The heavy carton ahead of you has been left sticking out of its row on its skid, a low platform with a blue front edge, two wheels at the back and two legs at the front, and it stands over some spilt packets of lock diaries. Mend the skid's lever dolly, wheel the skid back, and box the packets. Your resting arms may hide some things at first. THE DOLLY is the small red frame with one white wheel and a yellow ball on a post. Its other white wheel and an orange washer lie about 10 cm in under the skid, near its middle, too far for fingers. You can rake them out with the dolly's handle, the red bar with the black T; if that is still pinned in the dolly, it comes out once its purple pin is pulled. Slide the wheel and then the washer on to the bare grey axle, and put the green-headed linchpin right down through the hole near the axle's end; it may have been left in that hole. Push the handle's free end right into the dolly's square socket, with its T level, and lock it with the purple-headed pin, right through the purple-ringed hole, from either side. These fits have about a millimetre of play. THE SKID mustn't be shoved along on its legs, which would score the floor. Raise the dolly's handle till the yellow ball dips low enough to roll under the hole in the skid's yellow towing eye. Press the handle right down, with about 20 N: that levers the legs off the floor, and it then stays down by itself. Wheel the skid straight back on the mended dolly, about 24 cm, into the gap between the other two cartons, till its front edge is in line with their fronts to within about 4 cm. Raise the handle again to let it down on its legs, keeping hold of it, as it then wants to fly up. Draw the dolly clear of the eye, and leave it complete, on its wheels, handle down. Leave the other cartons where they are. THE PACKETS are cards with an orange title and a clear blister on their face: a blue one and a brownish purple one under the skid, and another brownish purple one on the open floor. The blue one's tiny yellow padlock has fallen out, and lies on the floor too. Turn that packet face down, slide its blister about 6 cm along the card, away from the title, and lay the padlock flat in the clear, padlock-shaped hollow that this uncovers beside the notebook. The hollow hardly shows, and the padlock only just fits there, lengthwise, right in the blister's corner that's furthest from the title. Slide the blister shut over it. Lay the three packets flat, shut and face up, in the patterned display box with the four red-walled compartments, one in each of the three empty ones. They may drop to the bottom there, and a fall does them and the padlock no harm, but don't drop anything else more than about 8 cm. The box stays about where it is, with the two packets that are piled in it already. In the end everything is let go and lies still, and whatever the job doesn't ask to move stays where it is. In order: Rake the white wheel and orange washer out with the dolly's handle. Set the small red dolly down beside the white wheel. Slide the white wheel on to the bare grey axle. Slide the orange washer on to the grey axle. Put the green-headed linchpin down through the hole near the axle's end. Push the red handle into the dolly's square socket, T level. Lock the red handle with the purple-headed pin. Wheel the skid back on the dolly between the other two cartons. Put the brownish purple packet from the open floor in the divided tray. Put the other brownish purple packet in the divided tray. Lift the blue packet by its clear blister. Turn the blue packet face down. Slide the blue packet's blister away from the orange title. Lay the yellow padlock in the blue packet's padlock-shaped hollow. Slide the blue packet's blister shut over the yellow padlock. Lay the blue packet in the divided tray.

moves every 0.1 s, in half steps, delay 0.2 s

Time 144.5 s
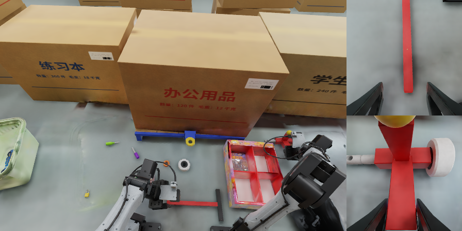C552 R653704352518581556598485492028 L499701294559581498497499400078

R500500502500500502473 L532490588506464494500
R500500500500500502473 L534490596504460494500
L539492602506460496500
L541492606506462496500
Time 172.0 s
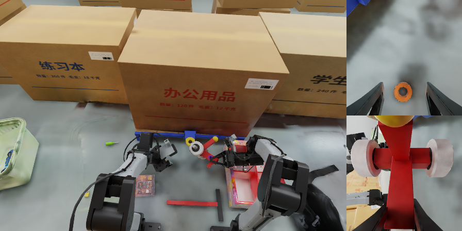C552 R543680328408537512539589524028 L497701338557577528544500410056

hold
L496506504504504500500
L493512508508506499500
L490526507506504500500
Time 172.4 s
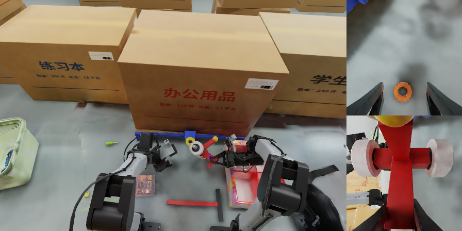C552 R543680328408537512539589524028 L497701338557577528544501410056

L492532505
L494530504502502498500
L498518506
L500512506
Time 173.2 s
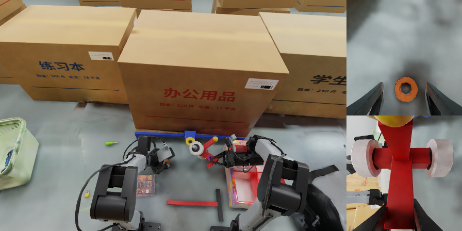C552 R543680328408537512539589524028 L494709338557577528543501410056

L502514502
L502510502
L502504502
L504498502
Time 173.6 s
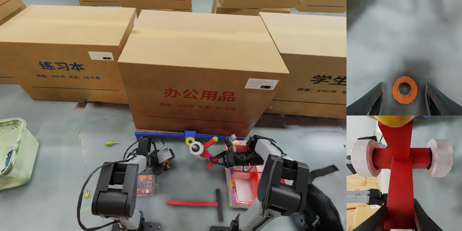C552 R543680328408537512539589524028 L494711337557577527543500410056

hold
hold
hold
L502498500498500498460
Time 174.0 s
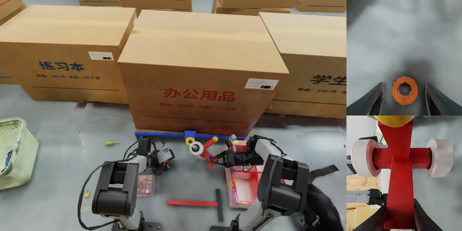C552 R543680328408537512539589524028 L494712337557577528543501410056

L502498500498500498460
L502500500498500498463
L502500500498500500469
L500500500498500500469
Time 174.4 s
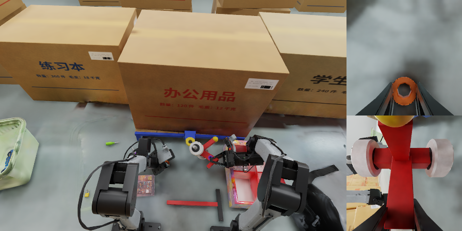C552 R543680328408537512539589524028 L494712337558577528543501410031

L500500502500498500469
L501490484490500501490
L500484466480500499490
L510444465486504495490
L520406471495506490490
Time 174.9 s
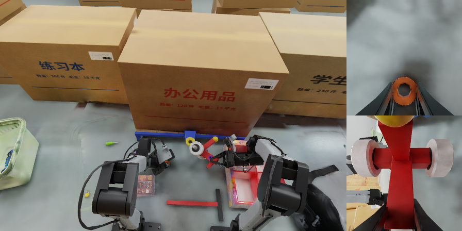C552 R543680328408537512539589524028 L494712336558578525543497410031

L540374473513512483490
L554360470522518475490
L565368456522522473490
L565374450518522473490
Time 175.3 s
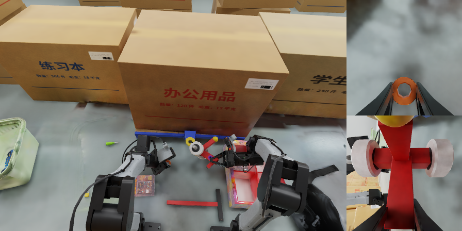C552 R543680328408537512539589524028 L497699332562575524540496408031

L565372452520522473490
L565368454522522473490
L565364458524522470490
L566360460528524470490
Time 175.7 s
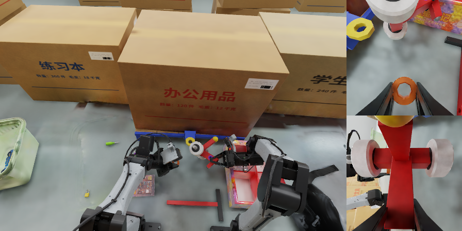C552 R543680328408537512539589524028 L507681325574563524528503404031

L567364480530526470490
L566366498532526472490
L546406527525516480490
L527444542517508489490
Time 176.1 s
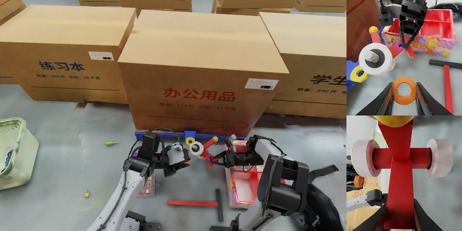C552 R543680328408537512539589524028 L517662319585549520516512402031

L511476547512502495490
L507484542510500497490
L502478536514500497490
L502472534516500497490
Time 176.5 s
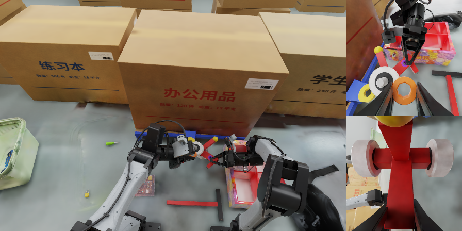C552 R543680328408537512539589524028 L521657324588545516512513402031

L502472530516500497490
L502476530516500497490
L502478530516500497490
L502478530516500497490
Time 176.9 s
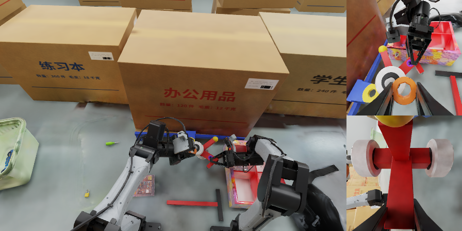C552 R543680328408537512539589524028 L522657328588545517512513402031

L502474526516502497490
L501472520516502497490
L501472514516502497490
L501474510514500497490
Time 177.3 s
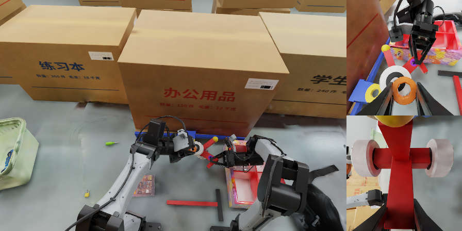C552 R543680328408537512539589524028 L522658330588545517512513402031

L501476510514500497490
L501476510514500497490
L501476510512500497490
L500480506510500497490
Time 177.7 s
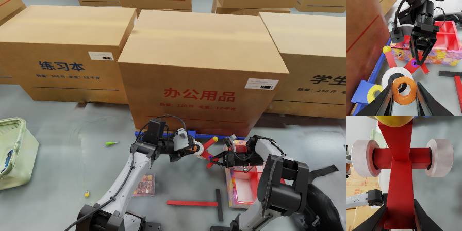C552 R543680328408537512539589524028 L522657331588544518512515402031

L500486504508500497490
L500494500
L500496498
hold
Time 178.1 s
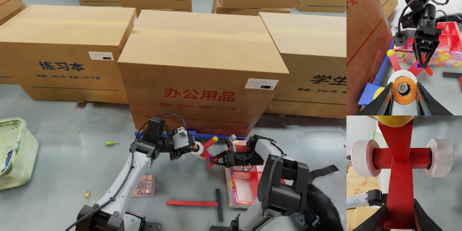C552 R543680328408537512539589524028 L522655332588543519512519403031

L498502496
L498504498
L498506498
L500506498
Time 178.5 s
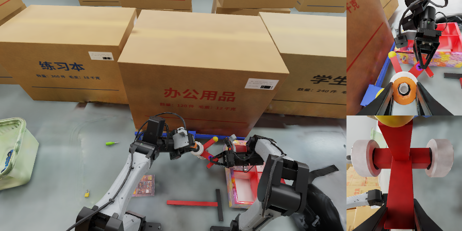C552 R543680328408537512539589524028 L522654332589542520512520403031

L500506498
L500506498
L500506498
L502506502
L504506506502500500490
L506516506
L506522508
L506526506498500500490
L504520506
L504518502494500502490
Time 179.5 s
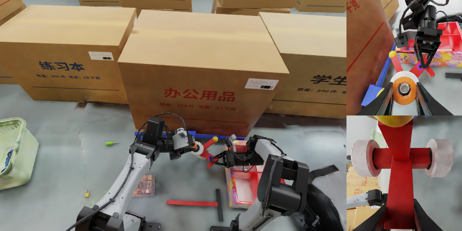C552 R543680328408537512539589524028 L522655332589541521512522403031

L504518506494500502490
L506518508496498500490
L506524508494498502490
L508526505494500502490
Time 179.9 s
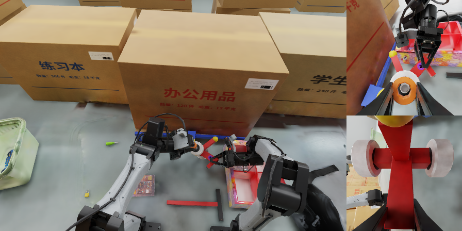C552 R543680328408537512539589524028 L522656333589541521512522403031

L506526506492500503490
L506524504494500502490
L506522502
L506518502
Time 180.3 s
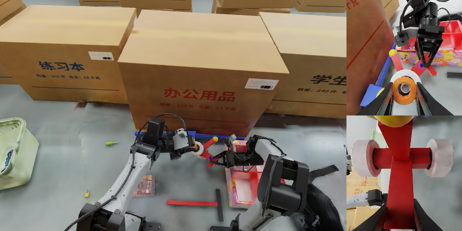C552 R543680328408537512539589524028 L522657333589541521513522403031

L506516502
L506514502
L506516502
L504514502
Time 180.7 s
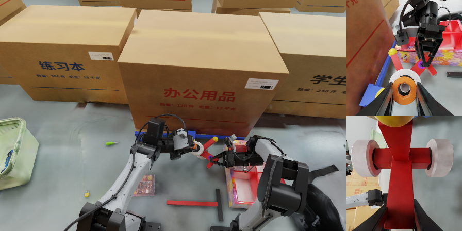C552 R543680328408537512539589524028 L522657333589541521512522403031

L502512502
L500506502
hold
hold
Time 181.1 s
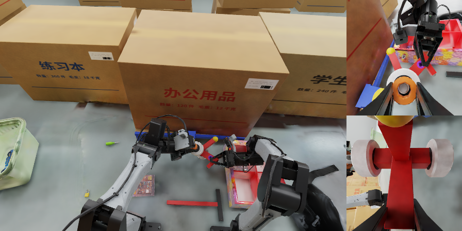C552 R543680328408537512539589524028 L523659333589542519512520403031

hold
hold
hold
L502500504502498500490
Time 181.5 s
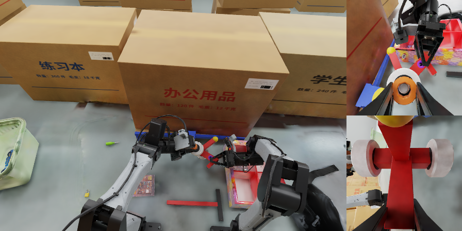C552 R543680328408537512539589524028 L523659333589542520512520403031

L506500508
L509508509
L509514511
L509516509
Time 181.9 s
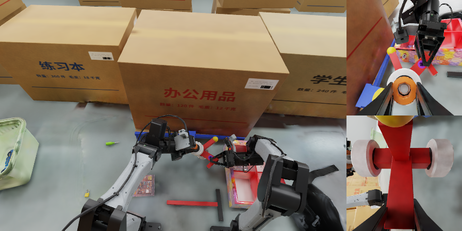C552 R543680328408537512539589524028 L524660334588542520513520403031

L506514508
L506510506
L504510506502500498490
L506512504
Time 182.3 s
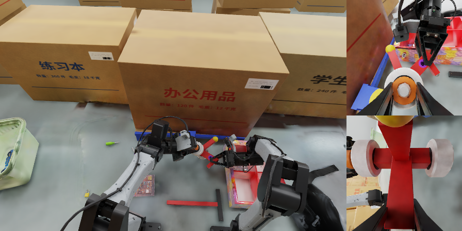C552 R543680328408537512539589524028 L525663334588542520513520403031

L504512504
L502506502
hold
hold
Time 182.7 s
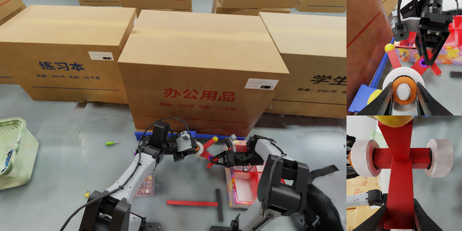C552 R543680328408537512539589524028 L526665335589542520513520403031

hold
L500500500498500500514
L500500500498500500511
L500500500498500500510
hold
